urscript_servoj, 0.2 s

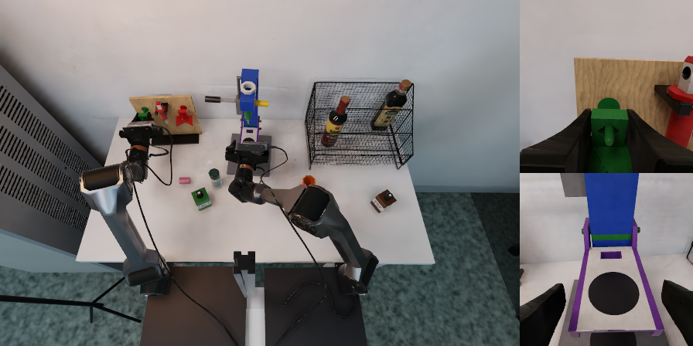R joints 56 127 -79 84 -57 -51, 430 23 132, 94 -7 -34, -7 -100 1, 94. L joints 16 120 -52 14 -65 -10, 519 394 173, 100 7 1, 7 -100 0, 30. Camera -110 0 965, 46 -2 -89, 0 -100 2
servoj([0.9726, 2.2165, -1.3710, 1.4707, -0.9905, -0.8858]) # right
rq_move(16) # right
servoj([0.2734, 2.0988, -0.9159, 0.2482, -1.1362, -0.1723]) # left
rq_move(179) # left

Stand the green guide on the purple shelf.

rq_move(14) # right
servoj([0.2785, 2.0679, -0.8670, 0.2562, -1.1513, -0.1612]) # left
rq_move(213) # left
